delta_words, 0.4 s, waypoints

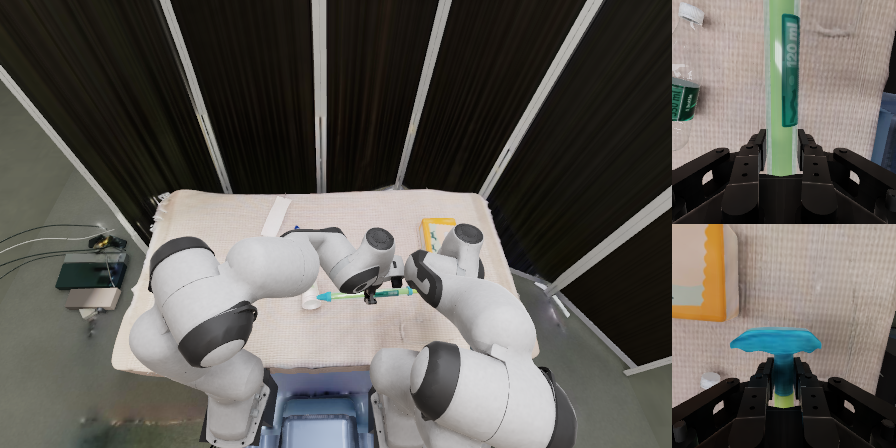R 335 1031 462, 0 100 0, 9 0 -100, 17. L 117 1032 443, 0 100 0, 8 0 -100, 25. Camera 1191, 2 82 57, 100 -2 0

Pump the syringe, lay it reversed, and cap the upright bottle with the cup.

R right 18 away 1 tipaway 0 close 17 L left 19 up 1 near 1 tipaway 0 close 25
